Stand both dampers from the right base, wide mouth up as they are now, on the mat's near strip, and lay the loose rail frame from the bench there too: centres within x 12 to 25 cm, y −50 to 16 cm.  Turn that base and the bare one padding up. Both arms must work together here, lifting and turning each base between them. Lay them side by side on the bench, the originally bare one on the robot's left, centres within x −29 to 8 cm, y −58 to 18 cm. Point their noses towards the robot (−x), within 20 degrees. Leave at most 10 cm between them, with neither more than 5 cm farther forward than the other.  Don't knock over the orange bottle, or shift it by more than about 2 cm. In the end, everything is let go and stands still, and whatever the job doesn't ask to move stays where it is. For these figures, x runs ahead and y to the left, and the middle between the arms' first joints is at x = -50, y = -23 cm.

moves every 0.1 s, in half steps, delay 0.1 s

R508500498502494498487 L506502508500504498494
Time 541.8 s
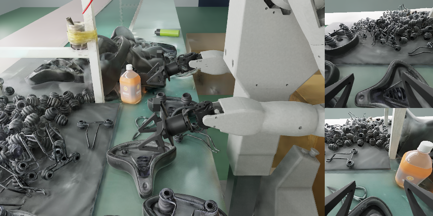C530 R483632551408539498499502600089e642616548 L482629425408538496497503600089e641616434

R518502500504490494487 L518508516498510494494
R534506498510480488493 L532514534496520490500
R548508498512474484500 L544518546494528486500
R556508500514468482500 L550520550494532484500
R556508502516468482500 L550520548492532484500
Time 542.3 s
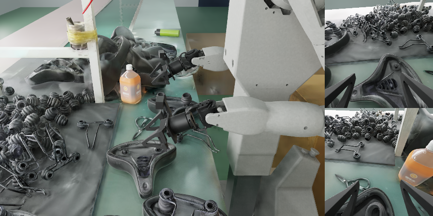C530 R489632548412546486484499599075e645613557 L487631433410544508511504599083e644614428

R556508500516468484500 L548518548492532484500
R556508498516468484500 L548518550492532484500
R556508498514468482500 L548518548494530484500
R554506498514468482500 L548518548492530484500
R552504500516468484500 L548518548492532486500
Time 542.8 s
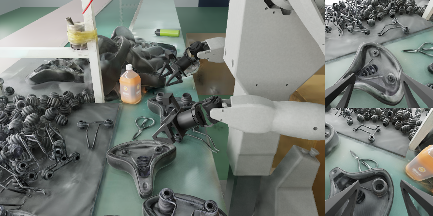C530 R501634547426560468456494590075e649605580 L497636447422556529538505592083e646610412

R554506498516468484500 L548516548494532486500
R556508498514468482500 L548518546492532484500
R556508500514468482500 L546518548492532484500
R554506500516468484500 L544516548494532486500
R552504498516468484500 L540512544494530488500
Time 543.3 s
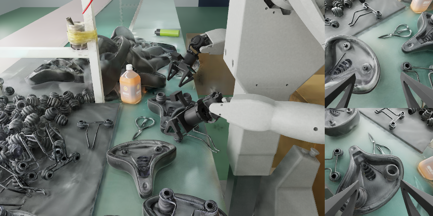C530 R516635545448573456430494572075e646593604 L511641462443568547565500576083e642606397

R552506498514468484500 L542514544492530488500
R548506498514470486500 L538512542494528488500
R534506502510480490500 L522506524494518492500
R528504500508484492500 L516506518496514494500
R526504500508484492500 L520508518496514494500
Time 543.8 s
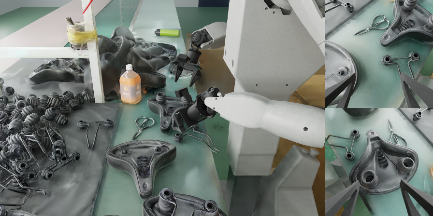C530 R524636544465581453417496556075e639584619 L518644472459573555578496563083e634606388

R526502498508484492500 L522508520496514494500
R520502502506488494500 L514508510496510496500
R514502502506492496500 L510504508496508496500
R510502502504494498500 L510504504498506496500
R510500500504494498500 L508504506498506498500
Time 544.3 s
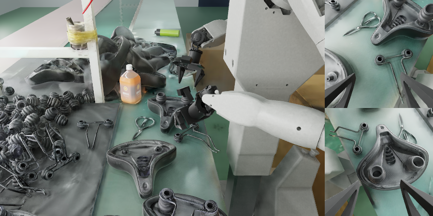C530 R530637543475585453412500547075e635579625 L522645477468576557584494555083e629606385

R512500502504494498500 L510506506498506498500
R514500500504492496500 L512506508498508496500
R512502500504492496500 L510504506498506496500
R506502502 L506504500
R500500504 L504502498
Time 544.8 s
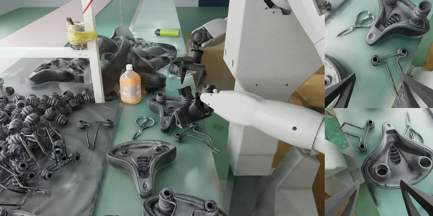C530 R532637543480586453409501542075e633577627 L523646479472577558586493551083e627606384

L506502498
L504502496
L502500498
L502500498
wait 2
R498506498 L506508504
R496512496 L512516510
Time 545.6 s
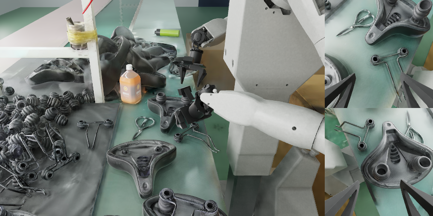C530 R532637543480586454409501542075e632577628 L524646478472577557586493551083e627606384

R492524490 L524532524
R484532488 L534544534
R482538486 L538550540
R482536486 L538548540
R486538488 L532550534
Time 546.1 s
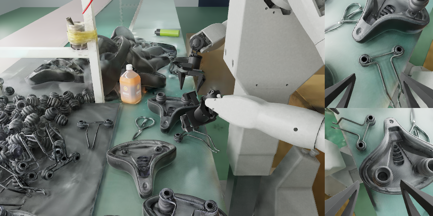C530 R531645540481587455409501541075e630581626 L531656486473578557586493550083e631607388

R488534492 L528548532500502500500
R490526496 L520534522
R492520498 L508530510e514504522
R494518496 L500530502e514504522
R498518498 L502530504
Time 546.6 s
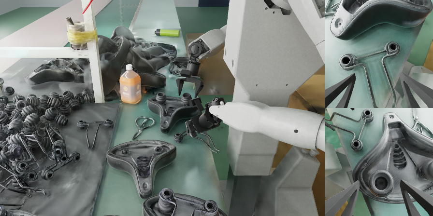C530 R529651539480587455409501541075e629585624 L534665489472578556586495550083e634608392

R498516498 L508526506
R498514498 L506520504
R498510496 L502512504
R498508496 L502512504
R496508498 L500514504
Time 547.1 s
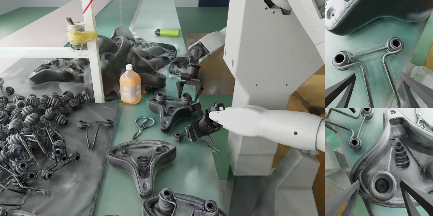C530 R529654539480587455409501541075e629586623 L536670490473578557587493550083e635609394

R498510498 L500514502
R498510498 L500512502
R498506498500502502460 L500506502502500500460
R496502498500502502460 L500504502502498500460
R498500498498500500460 L500500502500498500460e508502510
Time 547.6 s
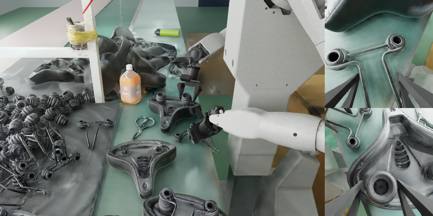C530 R529656539479587455409500542056e629586622 L537672491475577558587491549062e635609395

R500500498498500500460 L488502494496498504460
R500500498498500500460 L488502494498498502460
R502500496500500500460 L492502496500498502460
R500500496 L494502496500498502460
L494502494
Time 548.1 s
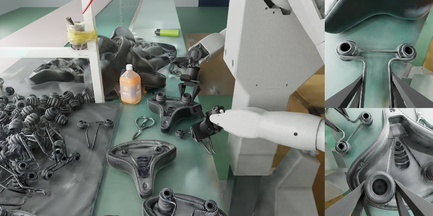C530 R529656539479587455409500542050e629587622 L537672492475577559587491549048e636609396

L494502494
L496502496
L496502496
L496502498
L496500498
L496500498
L496502498
L496500498
L496502498
L498502498
L496502498
L496502498
R500494500 L496482498
R500488500 L498464498
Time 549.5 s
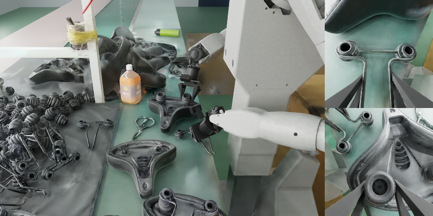C530 R529656539479587455409500542050e629587622 L537672491474577558587491549048e636609395

R500476502 L484442490
R500466502 L476424492
R502468500 L478438490
R504456498 L468450488
R500436502 L468462486
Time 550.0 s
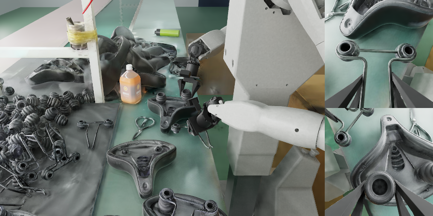C530 R528649538479587455410500543050e628586623 L531661487473578556586494551048e634609393

R496430502 L468464486
R476450500500504500490 L458458478e476508494
R456466498500508500490 L456454476e470508494
R434480498500510502490 L448452474
R424488498500512502490 L444452474
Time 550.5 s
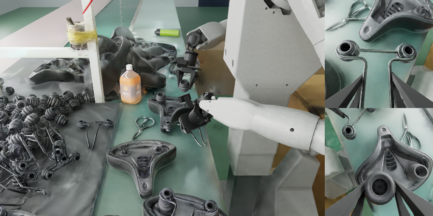C530 R521637539477587456411500546050e623587624 L521653480473578556585493551048e627610390

R424496498498514502490 L444458470502506502490
R426496496498512502490 L442464466502506502490
R426496496498512502490 L442474464502508502490
R424496498500512500490 L440482462500508502490
R426496498500514500490e364418590 L440488462500510500490
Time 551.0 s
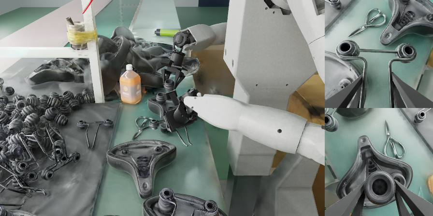C530 R505637536471585456417501556050e610594621 L508648471475578557588493548048e615610384

R424498508504512498490e356410592 L438490460502508502490e444498480
R404496520508516500490e356420574 L434490458502508502490e446496482
R388494524508520502490e360434552 L438494462502510502490
R382496520506522500490e362444536 L440494464502512502490
R378498518506524500490e366452524 L440492462502510502490
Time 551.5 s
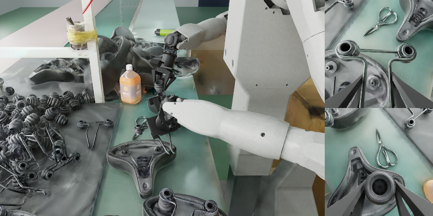C530 R496637534471585457419502559050e594588628 L495648461479578559590493542048e603609379

R366496520506526500490e368460514 L438494458500510500490
R358494520506526502490e370466504 L438494460502510500490
R354494518506526502490e372472496 L436492460502510502490
R352494516504526502490e374476488 L440492462502510502490
R348492514504528502490e378480482 L440492462502510500490
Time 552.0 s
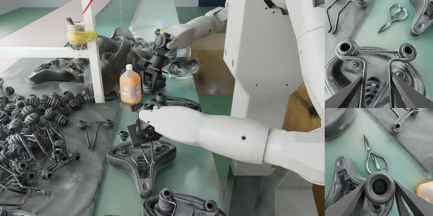C530 R481639535468586462426502567050e578584629 L479649449483578560594493534048e588606375

R348490510502528502490e380486476 L438490462502510500490
R348488508502526504490e386490470 L436490462502510502490
R352488500500524504490e390496464 L436490460502510502490
R360488498500524504490e398498460 L438490460502510502490
R368486498500522504490e406500458 L438490460502510502490
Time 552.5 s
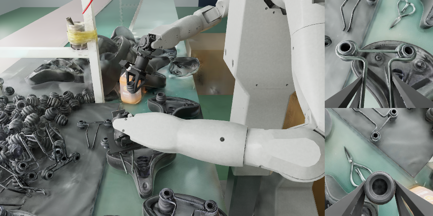C530 R460640537463587468436501577050e562583625 L465650439489578562596493527048e575602374

R380486496500518502490e416500458 L436490460502508502490
R394486494500516502490e428500460 L436492460500508500490
R414488492500514502490 L436490462500510500490
R426492494498512502490 L434488464502510502490
R432500494498512500490e450492472 L434488466504510502490
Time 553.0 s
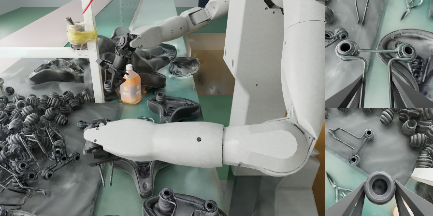C530 R437637537457586474447499585050e546583616 L451650427494579561598493519048e561599375

R434506494500512500490e448486472 L436490464502510502490
R426504498500512502490 L436490464502510502490
R416496498498512506490 L434490466502508502490
R432518496498510502490e452488468 L434492466502508500490
R446538494500508500490e454486470 L434496468502510500490
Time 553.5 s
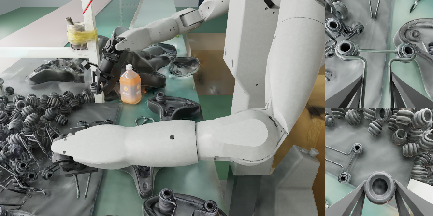C530 R421642536455586478455500590050e536583608 L437651416498579562599493512048e546594381

R462548498 L438506470502510502490
R464546500 L440516474502508502490
R482556500 L460532488
R492558500 L476540502
R496544498e488494492 L490534510
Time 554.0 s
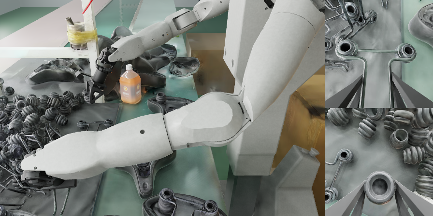C530 R415655536455587479457500590050e530582603 L426658409500578562600494507048e531589389

R496534498e486490496 L498532510e480492516
R494522502 L500526506e484492512
R484508506 L494514504
R488508502 L488504504
R496514498 L492504506
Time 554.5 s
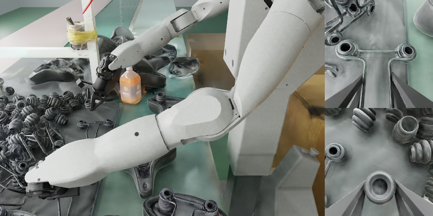C530 R415662536455587479457500590050e528582601 L428666410502578562599492506048e528589393

R498514498 L496508506
R502512498e492490502 L496504508
R502512500e490488502 L496504510
R496508504 L494504508
R488500506 L496506508
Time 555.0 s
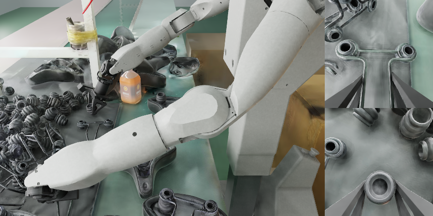C530 R416667535456587478457501590050e527582600 L427668409502578563599492507048e526588395

R492498506 L498506508
L498502508
L498502508
L498502506
L498502506
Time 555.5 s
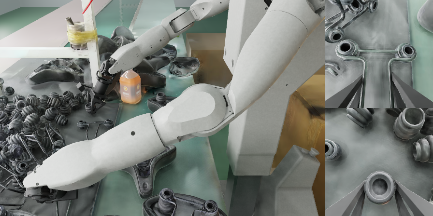C530 R415667536455587479457500590050e527582600 L426668409502578563599492507048e525588396

L500502508
L500502508
L500502506
L498500506
L498500506
L500500506
L500500506
L500502504
hold
hold
L500500504
L500500504
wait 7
R500500500500502500527 L500500500500500500529
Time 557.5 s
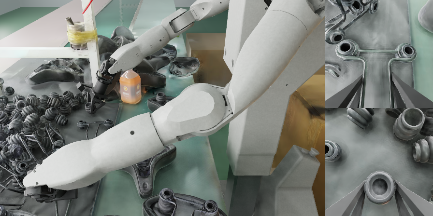C530 R415666536455587479457500591050e527582600 L426668410501578563600493506048e525588396

R500500500500502500527 L500500500500500500529
R500500500500500500525 L500500500500500500527
R502502500500500500506 L502500498500500500508
L502500498
hold
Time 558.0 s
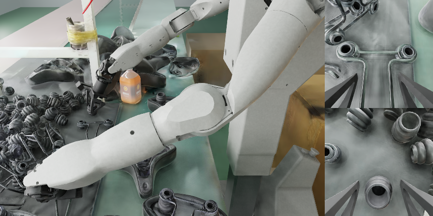C530 R414665536454586479458500591075e527582600 L426668411501578563600493506076e525588396

R502504500
R506486500 L500484496
R508466502 L500470498
R512424502 L500440498
R514398510 L502418490
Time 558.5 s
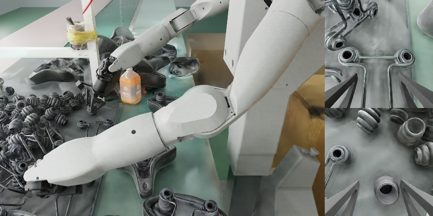C530 R417660532455587477457501590075e528580602 L426663413501578563600494506076e528589393

R524390524 L512410496504496496500
R534396524500504504500 L520416504506492492500
R558434520500506502500e534466564 L530436520508490488500
R572468522502506502500e538470560 L538456524508490486500
R580496522502506500500 L544472528510490484500e538504464
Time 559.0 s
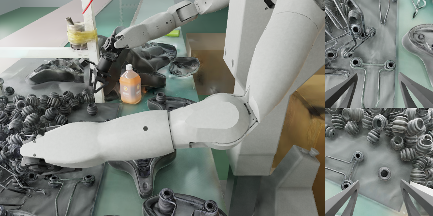C530 R426638534452585479461500592075e534574614 L429644415501574567598487513076e536589383

R576498524500508502500 L544480532510488482500e536502466
R576504522498510502500 L542482532510488482500
R582510522500508502500 L538480526510486484500
R582512522500508502500 L542482530510486484500
R580510522500508502500 L544486534510486482500
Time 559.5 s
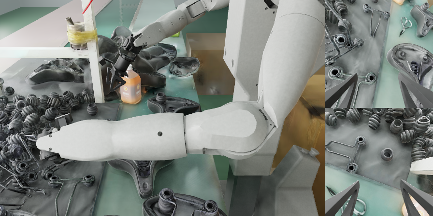C530 R444637538448583482467500594075e546572624 L439638425505566575593470520076e544591378

R578508522500510502500 L544486536510486482500e538506478
R578506522500510502500 L542484534512486482500e538504476
R578508520500508502500 L544482528510488482500
R578508520500508502500 L542482528510486484500
R578508520500508502500 L542484534510486482500
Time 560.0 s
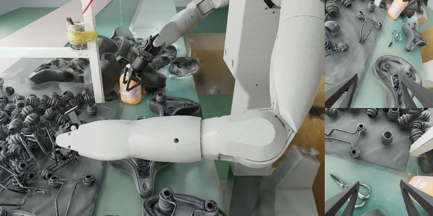C530 R461638541443581486475500597075e557570632 L449633434504558582585455528076e554594374

R580508520500508502500 L546486538512486482500
R582510520500508502500 L544486538512486482500
R582510520500508502500 L546484538512488482500
R580508520500508502500 L546486540512488482500
R578506520500508502500 L544484542512488482500
